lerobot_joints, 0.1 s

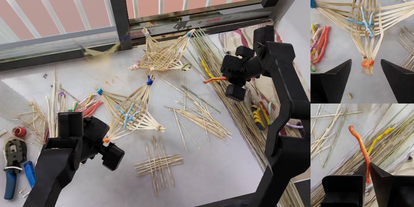R joints -20 128 112 -61 -16 -79, 475 -349 71, 29 20 -94, 85 -49 16, 4. L joints -11 90 58 -33 14 30, 341 122 75, 35 -32 -88, -69 -73 -1, 58. Camera 149 -4 753, 39 -8 -92, -21 -98 0
{"right_j1.pos": -19.6, "right_j2.pos": 128.3, "right_j3.pos": 111.7, "right_j4.pos": -60.7, "right_j5.pos": -16.3, "right_j6.pos": -79.2, "right_grip.pos": 5, "left_j1.pos": -10.9, "left_j2.pos": 89.9, "left_j3.pos": 57.7, "left_j4.pos": -33.3, "left_j5.pos": 14.1, "left_j6.pos": 29.5, "left_grip.pos": 68}

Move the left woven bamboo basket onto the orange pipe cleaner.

{"right_j1.pos": -12.5, "right_j2.pos": 116.5, "right_j3.pos": 94.5, "right_j4.pos": -52.5, "right_j5.pos": -14.2, "right_j6.pos": -68.1, "right_grip.pos": 0, "left_j1.pos": -8.4, "left_j2.pos": 86.8, "left_j3.pos": 59.3, "left_j4.pos": -38.3, "left_j5.pos": 14.6, "left_j6.pos": 30.5, "left_grip.pos": 65}
